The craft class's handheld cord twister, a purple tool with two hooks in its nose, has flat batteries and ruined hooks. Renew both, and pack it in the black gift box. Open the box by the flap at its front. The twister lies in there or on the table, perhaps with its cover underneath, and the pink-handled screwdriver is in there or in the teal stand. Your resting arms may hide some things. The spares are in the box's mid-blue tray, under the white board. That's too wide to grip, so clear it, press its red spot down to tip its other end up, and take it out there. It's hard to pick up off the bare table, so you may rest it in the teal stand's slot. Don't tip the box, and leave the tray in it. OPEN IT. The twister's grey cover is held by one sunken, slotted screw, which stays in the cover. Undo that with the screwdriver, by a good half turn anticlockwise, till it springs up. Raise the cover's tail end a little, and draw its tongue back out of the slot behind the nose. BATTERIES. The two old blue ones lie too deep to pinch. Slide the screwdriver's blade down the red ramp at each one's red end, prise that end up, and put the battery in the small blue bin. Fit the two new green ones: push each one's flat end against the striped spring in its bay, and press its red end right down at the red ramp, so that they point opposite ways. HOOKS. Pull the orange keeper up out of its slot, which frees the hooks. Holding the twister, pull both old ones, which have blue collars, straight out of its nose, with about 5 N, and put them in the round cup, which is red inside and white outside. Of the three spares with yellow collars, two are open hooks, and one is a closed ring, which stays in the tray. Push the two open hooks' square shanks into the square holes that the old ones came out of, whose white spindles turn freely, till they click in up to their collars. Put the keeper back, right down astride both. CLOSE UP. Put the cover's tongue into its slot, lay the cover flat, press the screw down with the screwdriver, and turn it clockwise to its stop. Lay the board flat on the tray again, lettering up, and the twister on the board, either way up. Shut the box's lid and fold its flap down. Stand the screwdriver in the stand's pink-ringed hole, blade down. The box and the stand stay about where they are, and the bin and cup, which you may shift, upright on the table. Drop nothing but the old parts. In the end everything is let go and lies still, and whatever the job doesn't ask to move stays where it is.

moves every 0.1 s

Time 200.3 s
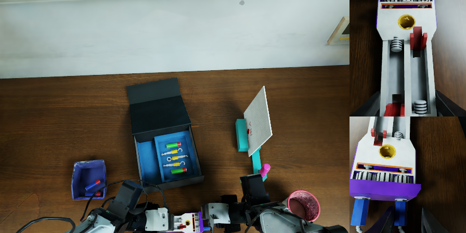C562 R521733287430571507493483598026 L491735281563577502504500400044

R501503496
R501503496
R501503496
R501502496
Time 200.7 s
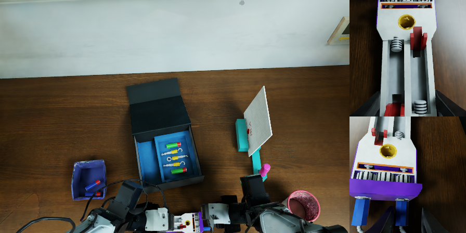C562 R521733287430571507493483598026 L491735281563577502504500400044

R500501497
hold
hold
hold
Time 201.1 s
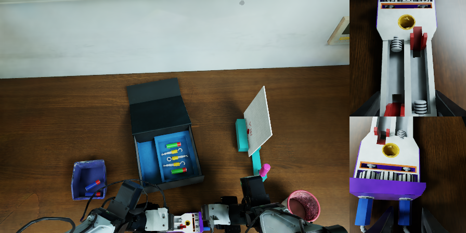C562 R521734286430571507493484598026 L491735281563577502504500400044

hold
R500500500500500500475
R500500500500500500475
R500499502500500500490
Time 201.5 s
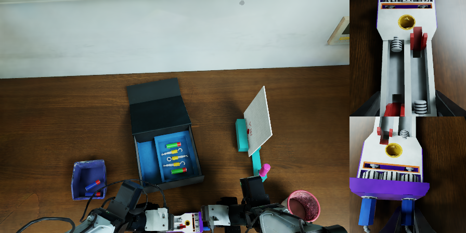C562 R521734285430571506493485599011 L491735281563577503504500400044

R500499502501500500490
R500499503501500500490
R500499502
R500499502
R500499502
R500499502
R500499502
R500499502
R500499502
R500499502
R500499502
R500499502
R500499502
R500499502
hold
R505502503500501497490 L494505498499499504490
R510506503500503495490 L488511496497497507490
R516509504500504492490 L481515493495495511490
R522512505500505489490 L475520491494494514490
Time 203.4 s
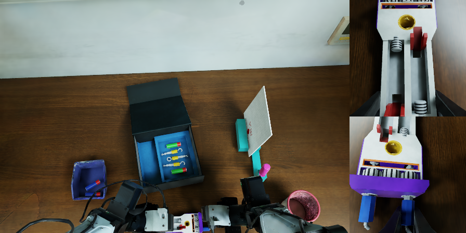C562 R521734285430571506493485599011 L491734280563578502505499400044

R524510506500504490490 L477520492495495513490
R525509507501504490490 L479520493496496512490
R523507508502503493490 L484516496498497510490
R518505508503502495490 L488514497499498508490
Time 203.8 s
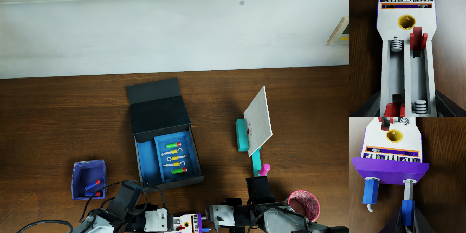C562 R524734285430571505493486599011 L490734280562578501505497400044

R513504508503501496490 L491512499500498506490
R511503507502501496490 L492510499500499505490
R508502507501501497490 L494509500500499504490
R506501506501501498490 L496507501501500503490
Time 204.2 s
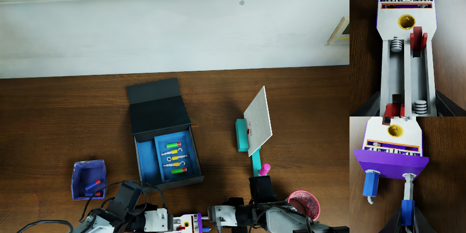C562 R526734285430572505492485598011 L490734280562578501505497400044

R504501506501501499490 L498506501501500502490
R503500505 L500504502502501501490
R503500505500501500490 L500504502
R503500505 L499504502
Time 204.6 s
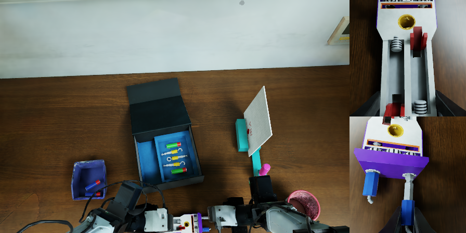C562 R526734285430572505491484598011 L490734280562578502505498400044

R503500505 L499504502
R503500504 L500504501
R503500504 L500504502
R502500503 L499504501
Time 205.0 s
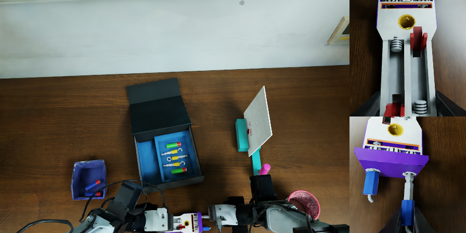C562 R526734286430572506492484598011 L490735281562578502505499400044

R501500502 L499504500
L499503499
L499503499
L499503499
L499503499
L499503499
L499503499
L499503499
R506499502 L499503499
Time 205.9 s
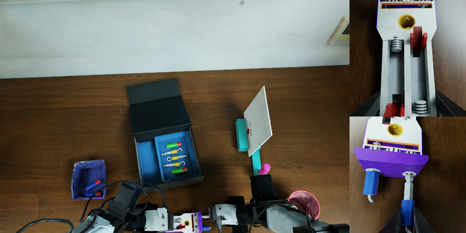C562 R526734286430572505492485599011 L490735281563578503505499400044

R510499502 L499503499
R511500502 L499503499
R508499502503499500490 L499503499
R505500496501497501490 L499502499
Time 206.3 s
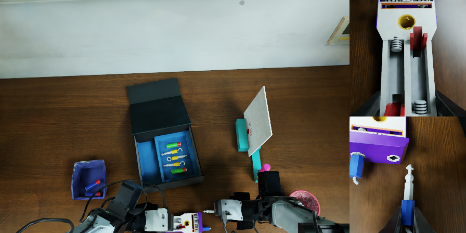C562 R530734290431572509496483598011 L491735281563578503504500400044

R504501489499496502490 L500501499
R504501489499496502490 L501501500499499500490
R503500489500496503490 L502500500
R499500489500496503490 L502500500499500499490
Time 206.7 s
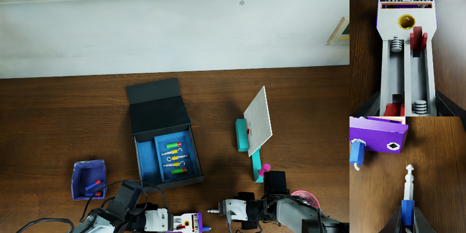C562 R534734290432573510496483598011 L491735281563578503504501400044

R496500489499496503490
R494499489499496504490
R494499489498496504490
R493500489498496504490
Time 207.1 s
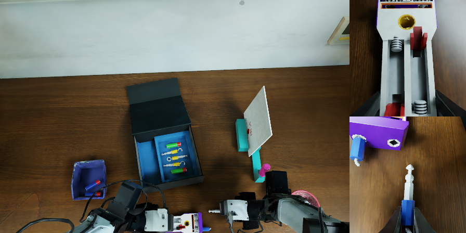C562 R534734290432573509495482598011 L491735281563578503503501400044

R492499489498497504490
R493499490499497503490
R495500491498498503490
R496501492
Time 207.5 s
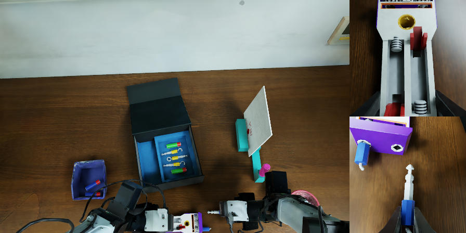C562 R534733289430571508494482598011 L491735281563578503503501400044

R497501493
R498502493
R499502495
R499501497
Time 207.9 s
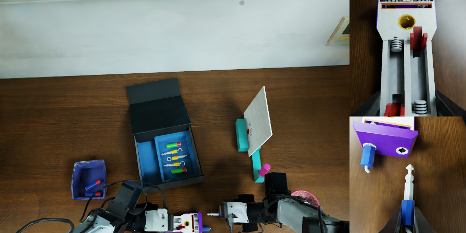C562 R533733288429570507494483598011 L491735281563578503503501400044

hold
hold
hold
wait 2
R501479500
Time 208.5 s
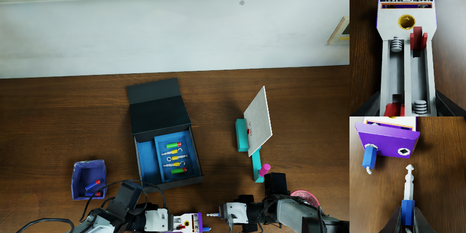C562 R533733286429570505493486599011 L491735281563578503503501400044

R501457500
R502438512507501499490
R503430524512501498490
R522444521504510491490
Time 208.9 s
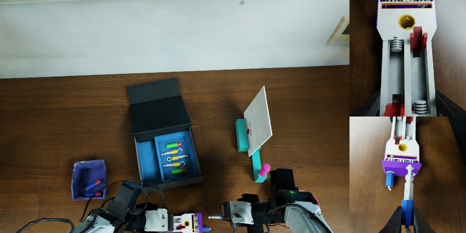C562 R533716283429571502493491599011 L491735281563578503503501400044

R540458518497518484490
R558470517492527478490
R568476517489531474490
R572478515488533472490
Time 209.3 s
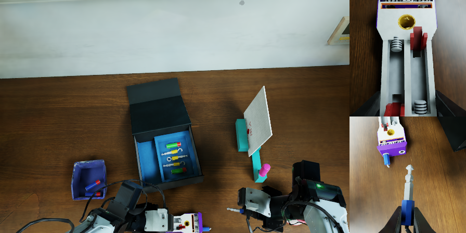C562 R547706286443582507517503598011 L491735281563578503503501400044

R574478512487535471490
R575478510486536471490
R576477508485537471490
R577480506484538471490
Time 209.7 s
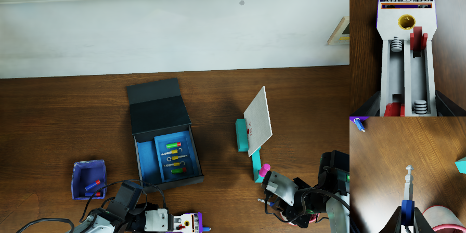C562 R566699289468594507550510586011 L491735281563578503503501400044

R578482504484539471490
R570501503487536474490
R563518502489532476490
R544517500492522482490
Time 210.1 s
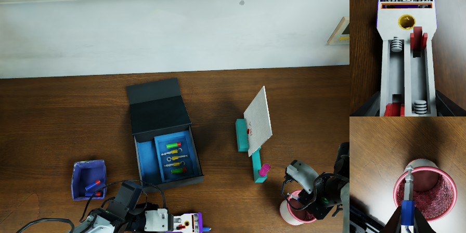C562 R584701291490600501576507565011 L491735281563578503503501400044

R528510495494515488490
R517502495497509492490
R514500498499506494490
R513500499500504495490
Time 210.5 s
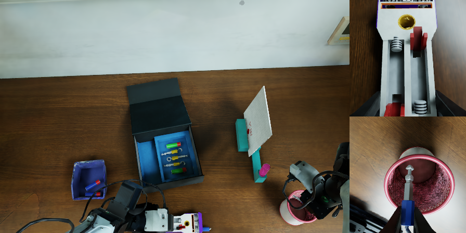C562 R587703290495600498581505559011 L491735281563578503503501400044

R512500499500504495490
R509500499500503496490
R505500499
R503500499
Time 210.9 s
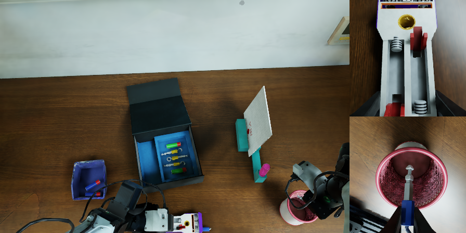C562 R589703290499600497583503556011 L491735281563578503503501400044

hold
hold
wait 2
R501506501
R502514501
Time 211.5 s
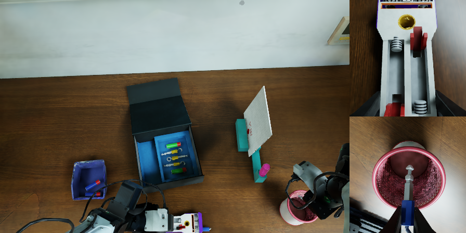C562 R590704290500600498583501556011 L491735281563578503503501400044

R502519499
R501521498
R500514498
R499508498498498501490
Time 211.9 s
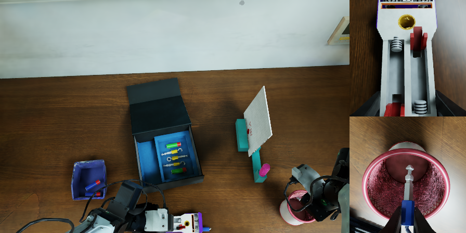C562 R591709290500600499584501555011 L491735281563578503503501400044

R499504500498498501516
R500503500499498501516
R500503500499498501513
R500503500
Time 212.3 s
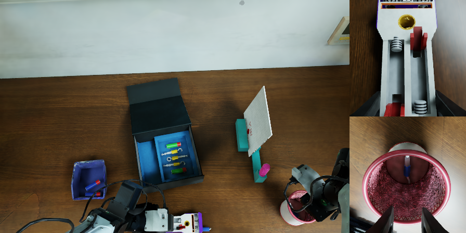C562 R591710290500600499583501555026 L491735281563578503503501400044

R499502500
hold
R489488499502494503500
R478475497505489506500
